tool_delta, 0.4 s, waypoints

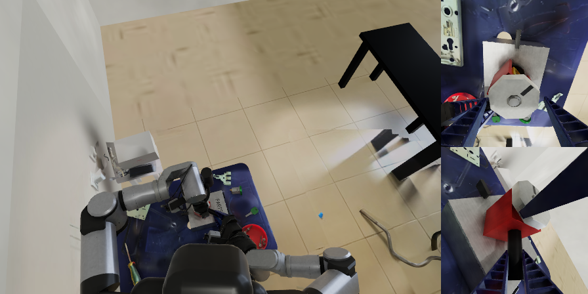R -8 1141 276, -58 42 70, 28 -71 65, 20. L -67 1095 306, 1 100 0, -38 0 93, 84. Camera 1272, 1 89 46, 100 -1 0

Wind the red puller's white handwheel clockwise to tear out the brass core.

R500500500500500500480 L500499504500500500501
